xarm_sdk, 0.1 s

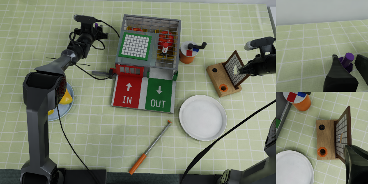R 396 -378 136, 37 18 -91, 31 -95 -6, 4. L 638 211 41, 87 -12 -47, -14 -99 0, 36. Camera -6 0 850, 38 2 -92, 4 -100 0
right.set_servo_cartesian([395.7, -377.6, 135.9, -176.0, -24.2, 16.7])
right.set_gripper_position(32)
left.set_servo_cartesian([637.5, 211.2, 41.4, -179.5, -61.6, -8.6])
left.set_gripper_position(302)

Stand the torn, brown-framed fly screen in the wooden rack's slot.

right.set_servo_cartesian([395.5, -377.4, 135.6, -176.0, -24.2, 16.7])
right.set_gripper_position(0)
left.set_servo_cartesian([614.6, 213.6, 55.6, -179.5, -61.9, -8.7])
left.set_gripper_position(313)
